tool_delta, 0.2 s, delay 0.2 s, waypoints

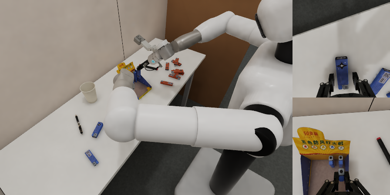R -50 614 801, -52 74 43, 64 0 77, 12. L -98 722 492, 0 100 0, -76 0 -65, 39. Camera 750, -1 74 67, 100 1 0

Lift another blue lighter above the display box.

R471502538499499500488 L498499514500500499461
